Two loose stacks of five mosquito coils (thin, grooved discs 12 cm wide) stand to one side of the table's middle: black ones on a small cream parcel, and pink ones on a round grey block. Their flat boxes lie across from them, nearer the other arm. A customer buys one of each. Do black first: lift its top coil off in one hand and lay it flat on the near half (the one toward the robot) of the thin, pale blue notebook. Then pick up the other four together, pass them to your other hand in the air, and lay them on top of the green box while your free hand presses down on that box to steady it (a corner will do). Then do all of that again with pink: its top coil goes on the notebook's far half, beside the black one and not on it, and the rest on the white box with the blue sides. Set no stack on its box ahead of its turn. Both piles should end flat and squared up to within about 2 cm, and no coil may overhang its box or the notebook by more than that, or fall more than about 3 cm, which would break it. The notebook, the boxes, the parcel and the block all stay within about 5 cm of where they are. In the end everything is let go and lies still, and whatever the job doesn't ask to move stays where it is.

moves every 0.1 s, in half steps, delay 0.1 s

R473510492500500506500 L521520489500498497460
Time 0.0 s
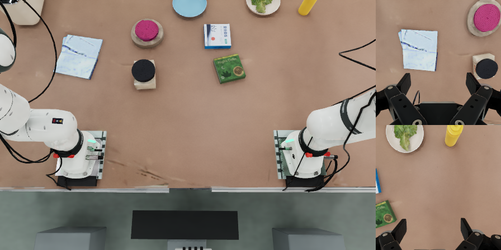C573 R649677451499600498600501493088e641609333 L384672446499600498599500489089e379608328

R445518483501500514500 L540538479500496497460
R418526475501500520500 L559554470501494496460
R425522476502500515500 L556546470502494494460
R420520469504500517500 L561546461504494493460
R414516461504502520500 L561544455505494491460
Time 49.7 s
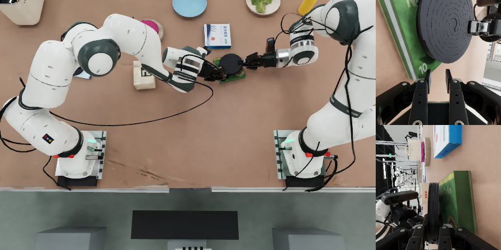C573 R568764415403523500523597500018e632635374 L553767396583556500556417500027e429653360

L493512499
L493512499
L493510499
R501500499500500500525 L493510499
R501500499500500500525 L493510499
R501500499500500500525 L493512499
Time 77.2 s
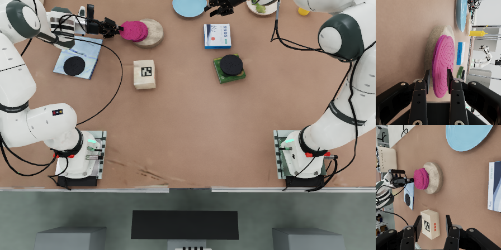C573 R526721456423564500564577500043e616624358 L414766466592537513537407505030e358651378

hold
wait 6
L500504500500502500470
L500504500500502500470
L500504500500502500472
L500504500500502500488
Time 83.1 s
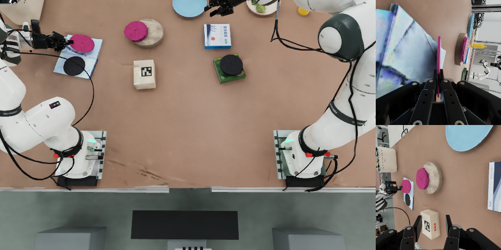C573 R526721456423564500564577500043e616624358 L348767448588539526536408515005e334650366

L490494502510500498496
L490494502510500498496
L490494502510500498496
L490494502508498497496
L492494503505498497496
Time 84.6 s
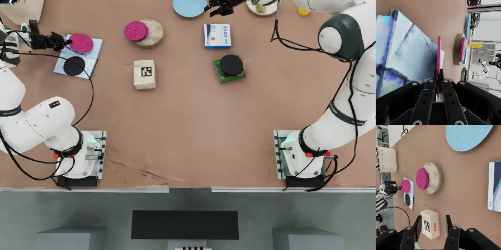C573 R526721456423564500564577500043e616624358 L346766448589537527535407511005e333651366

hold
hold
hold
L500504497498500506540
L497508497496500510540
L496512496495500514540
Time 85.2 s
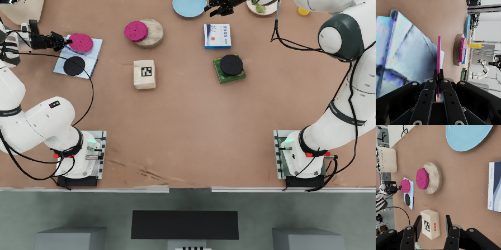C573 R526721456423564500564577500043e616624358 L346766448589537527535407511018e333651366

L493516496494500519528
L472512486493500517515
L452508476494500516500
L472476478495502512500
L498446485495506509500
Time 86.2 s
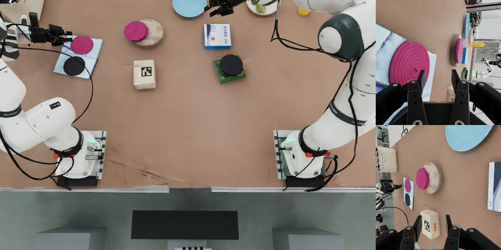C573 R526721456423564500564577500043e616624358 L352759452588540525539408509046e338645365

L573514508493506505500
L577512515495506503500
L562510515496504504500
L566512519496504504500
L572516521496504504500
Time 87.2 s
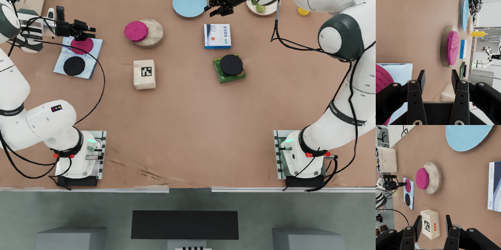C573 R526721456423564500564577500043e616624358 L380760458591539515539408505046e347646371

L562522526
L565526529
L568530531
L551528527
L557532526
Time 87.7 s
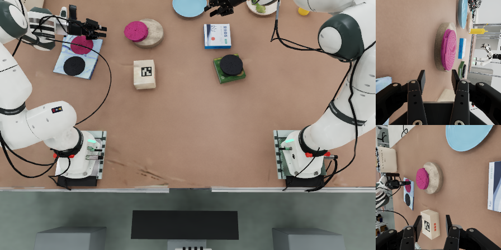C573 R526721456423564500564577500043e616624358 L395762461592538512538408504046e351647374

L561534525
L571536526
L579540525
L568534523
L554530521
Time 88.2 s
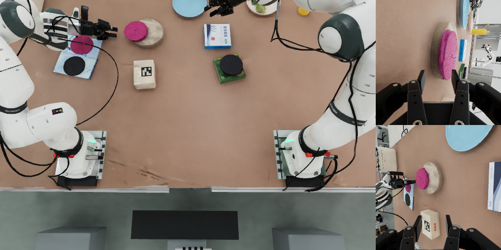C573 R526721456423564500564577500043e616624358 L408766463592538512538408505046e355649376

L541522520
L532516521
L534514522
L537514522
L541514523
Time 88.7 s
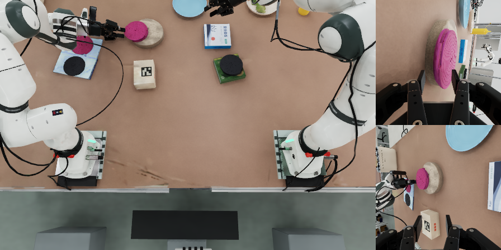C573 R526721456423564500564577500043e616624358 L417767464592538512538408505046e359650378

L544516523
L535516521
L524516518
L511516518
L502514518
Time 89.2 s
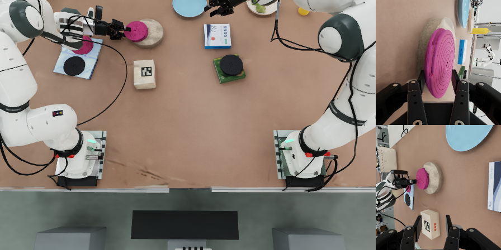C573 R526721456423564500564577500043e616624358 L424767465592539512538408504046e361651379

L498514517
L498514517
L498514517
L498514517
L501504514
L502492510
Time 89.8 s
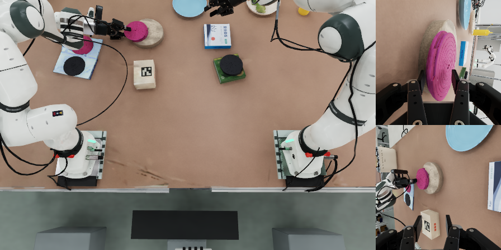C573 R526721456423564500564577500043e616624358 L423768466591540513539408505046e362651379

L503478505
L501468501
L500460497
L500452494
L498458490
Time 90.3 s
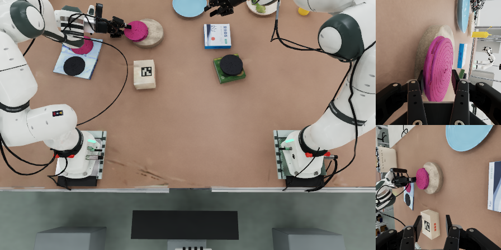C573 R526721456423564500564577500043e616624358 L424766468591539514539408506046e362651379

L499466486
L499476480
L499484477
L499486477
L499486477
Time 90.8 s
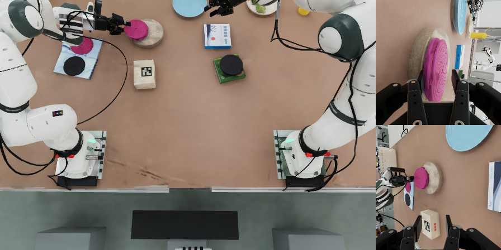C573 R526721456423564500564577500043e616624358 L424763469591539514539408506046e362649378

L498488482
L498492487
L495498493
L496502499
L496506502
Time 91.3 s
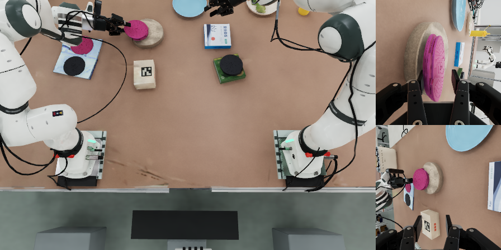C573 R526721456423564500564577500043e616624358 L425761467591540513540408506046e363646376

L495506503
L497504503
L497504503
L500504503
L500504503
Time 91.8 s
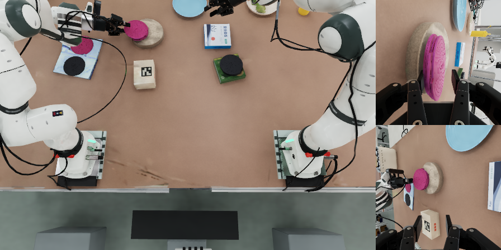C573 R526721456423564500564577500043e616624358 L424761467590541513540409506046e363646376

L500502503
L500502503
L500502503
R500500500500500500527 L500502503500502500460
R500500500500500500527 L500502503500502500460
R500500500500500500525 L500502503501502499460
R500500500500500500512 L502502504501502499472
L502502504500502500482
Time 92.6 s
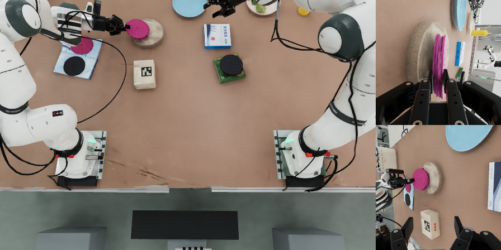C573 R526721456423564500564577500070e616624358 L424761466591541513540409506019e363646376

L502504504500500500482
L500504503500500500482
L500504503
L500504503
L500504500
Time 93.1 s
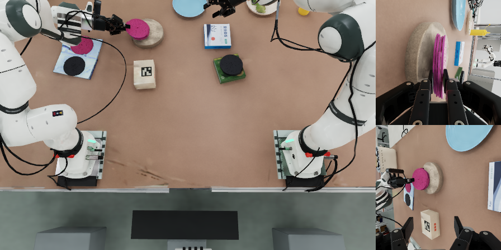C573 R526721456423564500564577500069e616624358 L424761467591540512540408505018e362646377

L500504500
L500504500
L500504500
R493510499500500516500 L506476500
R484522500500500530500 L514446499
R490524496500498527500 L514446499
R495532493499496526500 L539436489501502496490
R495526493499496528500 L561436479501504490490
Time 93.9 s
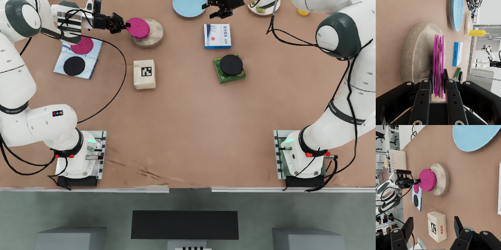C573 R523723457417555501555583500069e616626360 L425758468591539512539408506017e363646376

R488518492501496533500 L580434470500506484490
R493512493501496525500 L570442469500506484490
R493514493500498527500 L575440467500504482490
R488512495500498530500 L579440468500502479490
R484514494501498533500 L589436466501502477490
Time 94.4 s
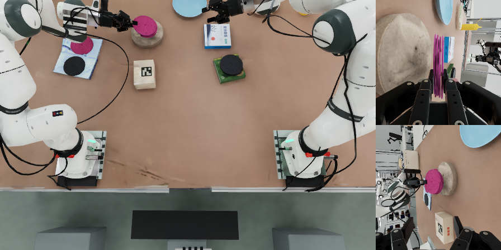C573 R521728456408539501539592499069e617632367 L438751465594533507533406504017e365645376

R488514495501498525500 L575444470502502480490
R489516498502498528500 L579444471504502480490
R487514499502498531500 L582442471504502477490
R484512500502498534500 L589440469506502476490
R490512499502498528500 L575448473506502478490
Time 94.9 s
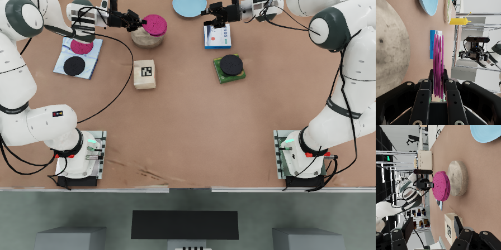C573 R518732456402522500522598500069e618638373 L452745461597523504523403504017e367645376

R489514501502498528500 L576450474506502478490
R486512501502498531500 L579450474507502477490
R484512500501498535500 L589444475507502474490
R487510499500498530500 L574452480507500477490
R493506502501500520500 L580456485504500480490
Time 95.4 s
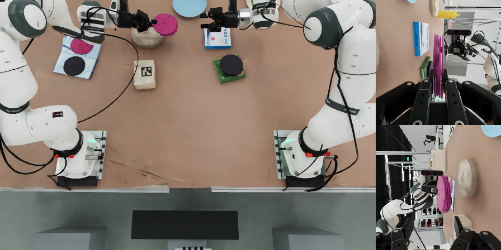C573 R516735455400507500507600500069e619645378 L465740457599515500515401503017e369646377

R497498503501500511500 L584460489506500481490
R497488500502500507500 L579460495506498484490
R497480497 L585466501506496487490
R500482494 L583474506506496490490
R501486493 L577480510507494493490
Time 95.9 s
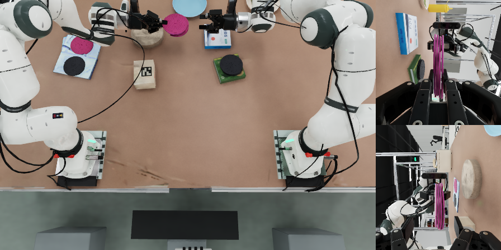C573 R515737456400501500501600500069e619650381 L478737454600509498509400503017e373648379

R505492494 L556482512505494494490
R505498494 L548482513505494494490
R504500493 L542482513505492494490
R502502491 L539482513505492494490
R501502490 L539482510504492496490
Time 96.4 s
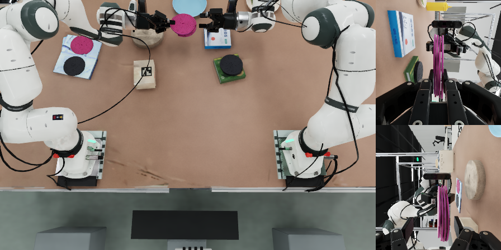C573 R515735457400499500499600500069e620650382 L487737454600508497508400502017e378650380

R502500491 L537482509505494494490
R502500494 L536482508505494494490
R503498497 L535480509505494494490
R503496497 L533482511504492496490
R503496497 L530482511504492496490
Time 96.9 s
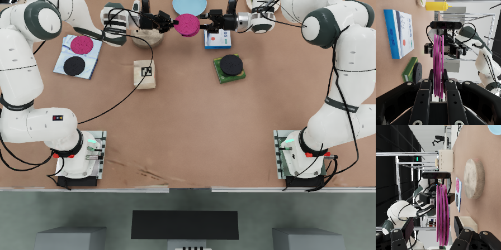C573 R515736456400499500499600500069e620650382 L491737454600508497508400502017e379651380

L525480508504494496490
L519480509504494496490
L516480509504494496490
L513482509504494496490
R500504500 L515482508504494496490
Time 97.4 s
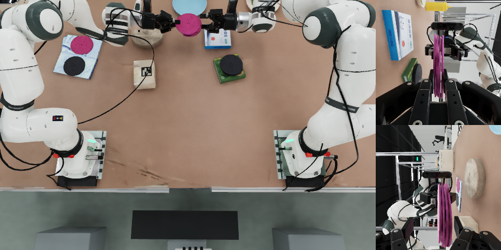C573 R516735455400499500499600500069e620649381 L493737454600508498508400502017e380651381

L513484506504494496490
L510488501
L504494498
hold
L496498499
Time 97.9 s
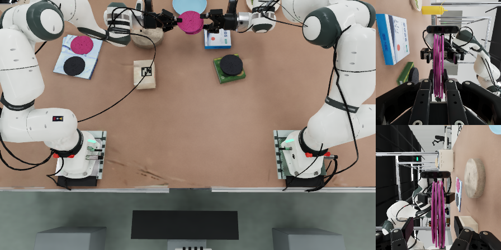C573 R516735455400499500499600500069e620649381 L495735455600505501505400500017e381651380

L494498498
L494498498
L494498498
L494498498
L494498498
L494498498
L496498496
L496500496
L497500495
L497500495
L498500496
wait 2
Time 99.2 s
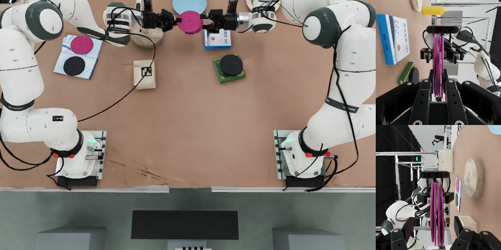C573 R516735455400500500500600500069e620649381 L495735455600506501506400500017e381651380

hold
hold
hold
R499500501500500500460
R499500501500500500460
R499500501500500500460
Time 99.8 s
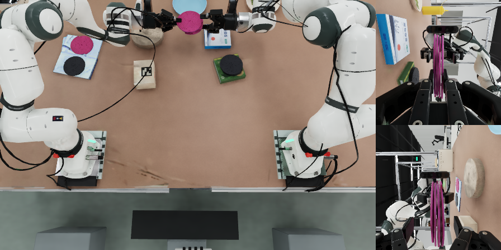C573 R516735455400500500500600500051e620649381 L495735455600506501506400500017e381650380

R499500501500500500460
R499500501500500500465
R497498500500498500471
R496496499499498501481 L501506499500502500483
R496496499499498501482 L501506499500502500483
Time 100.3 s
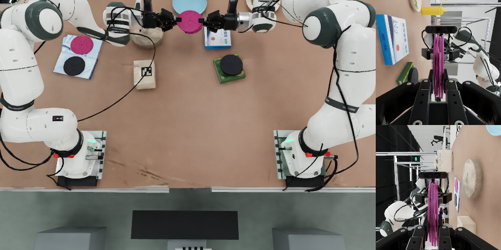C573 R516736456400501500501600501018e620649381 L495734455600505501505400500017e381650380

R496496499499498501482 L501506499500502500483
R496496499 L501506499
R496496499 L501506499
R496496499 L501506499
R497496500 L501506499
R497496500 L501506499
R499496499 L503504497
R499496499 L503504497
L504504498
L504504498
